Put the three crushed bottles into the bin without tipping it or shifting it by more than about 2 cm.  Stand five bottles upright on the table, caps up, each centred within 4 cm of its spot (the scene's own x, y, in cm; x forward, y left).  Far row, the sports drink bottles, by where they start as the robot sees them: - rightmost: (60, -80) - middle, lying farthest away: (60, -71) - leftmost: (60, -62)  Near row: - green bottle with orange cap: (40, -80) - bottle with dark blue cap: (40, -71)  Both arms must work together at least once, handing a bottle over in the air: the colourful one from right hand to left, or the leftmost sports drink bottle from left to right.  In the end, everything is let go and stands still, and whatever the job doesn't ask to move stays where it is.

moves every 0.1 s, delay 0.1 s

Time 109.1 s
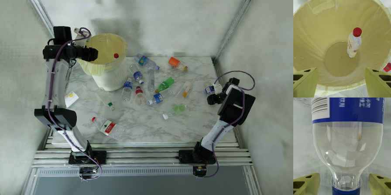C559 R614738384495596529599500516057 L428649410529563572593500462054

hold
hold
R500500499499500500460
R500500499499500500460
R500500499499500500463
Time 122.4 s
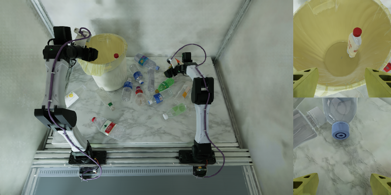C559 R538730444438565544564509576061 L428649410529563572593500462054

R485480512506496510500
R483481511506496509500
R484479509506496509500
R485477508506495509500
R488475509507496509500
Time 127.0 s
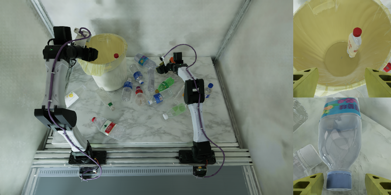C559 R522732456430552549562509578049 L428649410529563572593500462054

R496512500
R497511500
R497511500
R497511500
R498511499
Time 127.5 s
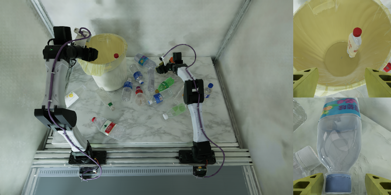C559 R521733457430552549562509578049 L428649410529563572593500462054

R498508498
R499504498
hold
R500498501
R501498500
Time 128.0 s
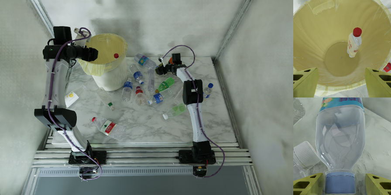C559 R521736456431554548562511578049 L428649410529563572593500462054

R500498500
hold
hold
R501499500501500500460 L506491494502499493525
R500499500501499500460 L512482487504499487525
R500499500501499500472 L517474478505499481514
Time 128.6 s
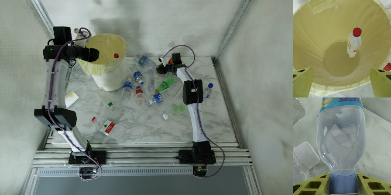C559 R521736456431554548562511578029 L429648408532561572593495463078

R500499500501500500472 L521465472507499478500
R500499500501500500472 L520465473507500479500
R500496499500499500490 L520468473506500479500
R501493498499499500490 L520471473505501479500
R501491497 L520476474503502480500
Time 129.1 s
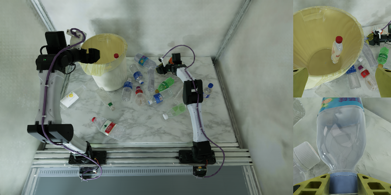C559 R521736456431554548562511578029 L434637397542548577591479464079

R501479496 L516481481502502484500
R501468495498498500490 L513487488502502489500
R502454492500495501490 L509494494500501492500
R504441490503493502490 L508497497500501493500
R505433489507490503490 L507496497500501494500
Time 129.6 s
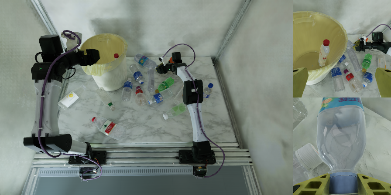C559 R521734454431557544561514578029 L436632391547540579588469464079

R507422486511488505490 L507495496501502494500
R507427491512490505490 L507494497501502496500
R511425489514489507490 L507495497501502496500
R512430483514487507490 L507495497501501495500
R509448483510488506490 L507495498501501496500
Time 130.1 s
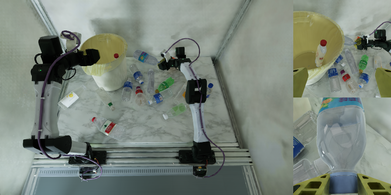C559 R523718451424550542553509585029 L437631390548538579587466463079

R511447479511487506490 L507494497501502496500
R513444475513486507490 L508494497501502495500
R514440471514486508490 L509494496501502495500
R516433469517486510490 L509493495501502495500
R517429469519485510490 L510492495502502495500
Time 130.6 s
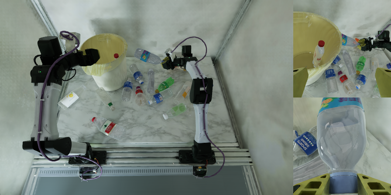C559 R528708444417542536542505591029 L438629388549536579586463464079

R515432471520486510490 L510494496501503495500
R514434470522486510490 L511495497501503495500
R514437466521487511490 L511495497501503494500
R514440468521488511490 L511495498501503495500
R514436467523489511490 L511494497501503494500
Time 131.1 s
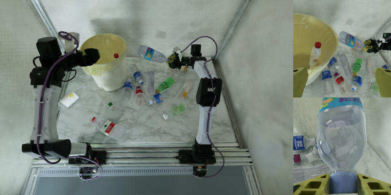C559 R535694435409528532532495595029 L439628387551533580584460463079

R514434466524490510490 L511492497501503494500
R511440469522491509490 L511493497501503495500
R503440473521493508490 L511493497501503495500
R495444475519495508490 L512493496501503494500
R485444475516495508490 L512492496502503494500
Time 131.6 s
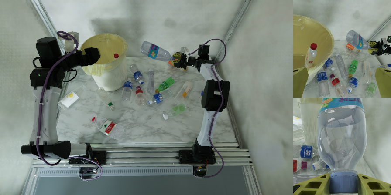C559 R538682427406514531528481594029 L440625386553529580582457462079

R478440475516495508490 L512491496502503493500
R480445480514495506490 L510492497501502495500
R474446478513494506490 L510492498501502495500
R472448478512495506490 L510493497501503495500
R477455479510496505490 L509492498501502495500
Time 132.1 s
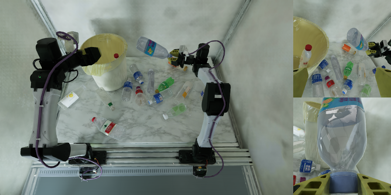C559 R530670423404504528526472592029 L442623385555526580579454461079

R473455479510497507490 L510491497502503495500
R471453479510498508490 L510491496502503495500
R476458482509499508490 L510493497501503495500
R473457482509500510490 L510492497501503495500
R471456483509500512490 L511492497501503495500
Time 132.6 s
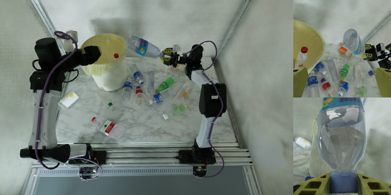C559 R517663417402495521521468592029 L443621383556522580577451459079

R478461486508501511490 L510493498501503495500
R474463484507501514490 L510491497502503495500
R472469485505500517490 L510490497502503494500
R479476489503501515490 L510492498501502495500
R475483489501499516490 L511492499501502495500
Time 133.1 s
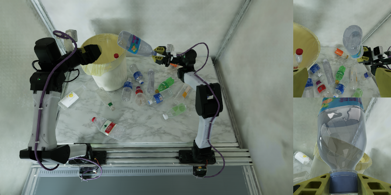C559 R504653409403481514521463591029 L445618383558518579574448458079

R475491492499499517490 L511493500501502495500
R479496495497500516490 L509493501502502496500
R479498493496500514490 L509494503502501497500
R484496493496501512490 L509496505501501497500
R488495495496502510490 L510497506
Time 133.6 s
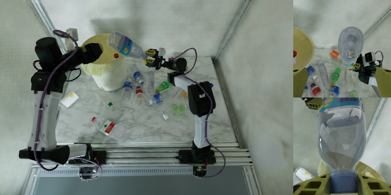C559 R493652404406468509520466592029 L448616382560515578571446455079

R490498499496502509490 L507499507
R492501501495502507490 L507500509
R495502502495503505490 L506502511
R496502501495503504490 L506502513
R496500500495503503490 L505504514
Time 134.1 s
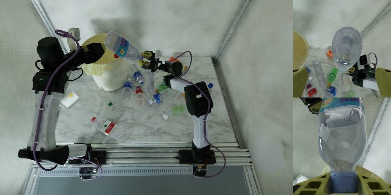C559 R489653401407464508520468593029 L450615381563514577570446453079

R497497500497503503490 L504505515
R497494499498503503490 L505505516
R498492498498504503490 L506506518
R500492500498504503490 L505506517
R501490501499504503490 L503505515
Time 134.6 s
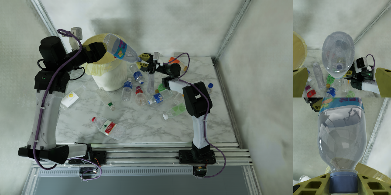C559 R487655399407465508518472594029 L452615383563514577569446453079

R503486502500505504490 L501504513
R503486502500505504490 L501503512
R503486502500504504490 L501503510
R503487501500504503490 L500502506
R503488500501503503490 L500499502
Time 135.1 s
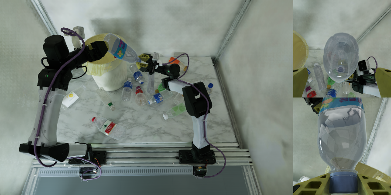C559 R487655400407463509520473594029 L452617386561515578570445455079

R503489499501502502490 L500498500
R502490498
R501494498
R500498499
hold
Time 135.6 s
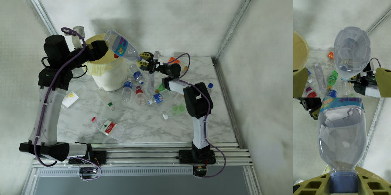C559 R488651400409461511523472593029 L452617386561514578571445455079

R499503501
R499502501
R499502500
hold
hold
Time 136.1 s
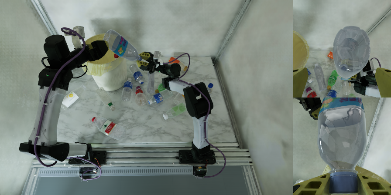C559 R487652400408461511523472593029 L452617386561514578571445455079

hold
L506498504501500502500
L512497509501498504500
L516497512502498504500
L513499513502497505500
L507502513501496504500
L505499512502497503500
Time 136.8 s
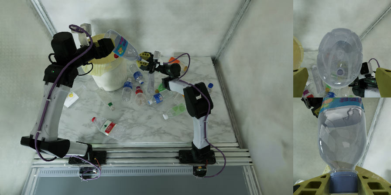C559 R487652400408461511523472593029 L459616390561515578571447454079

L504499511502497503500
L504498510502498503500
L504498511502498502500
L504498511502498502500
L503499508502499502500
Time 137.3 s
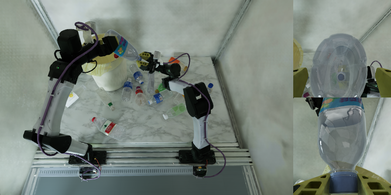C559 R487652400408461511523472593029 L462617393560516578572447456079

L503498507503499502500
L502497507503499502500
L503497507503499501500
L504498508503499502500
L504499509
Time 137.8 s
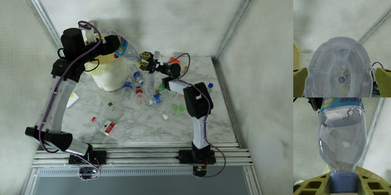C559 R487652400408461511523472593029 L463618396560516578573448455079

L503498508
L501497506
L499496504503499501500
L499495502503499501500
L499495502
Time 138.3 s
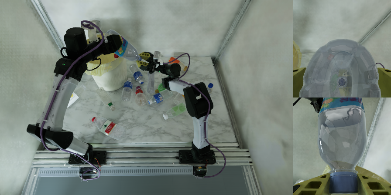C559 R487652400408462511523472593029 L464618397560516578573448455079

L499496502
L499496501
L500498501
hold
hold
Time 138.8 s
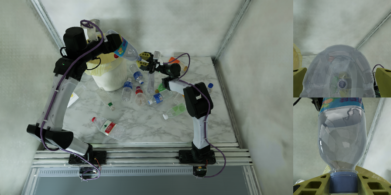C559 R487652400408462511523472593029 L464617397559515579574449455079

hold
hold
L500500500500500500460
L500500500500500500460
L500500500500500500460
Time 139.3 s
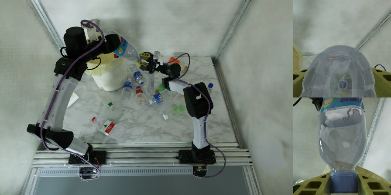C559 R487652400408462511523472593029 L464617398559515579574450455047

L500500500499500500460
L500500500499500500460
L500500500500500500460
hold
hold
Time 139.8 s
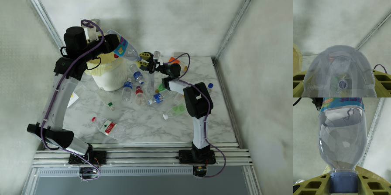C559 R487652400408462511523472593029 L464617398559516579574450455046

hold
hold
R500500501500501500534
R500500501500500500534
R500501501500500500528
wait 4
L500502500
L500502500
R507511500500503496500 L499502500
R514522499499505492500 L500502500
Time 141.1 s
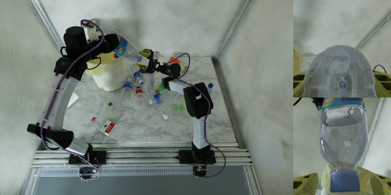C559 R487652400408462511523471593061 L464617398559515579574450455046

R511536499498508485500
R507537498499510481500
R505516497502508485500
R503515494504508484500
R502523492504509482500
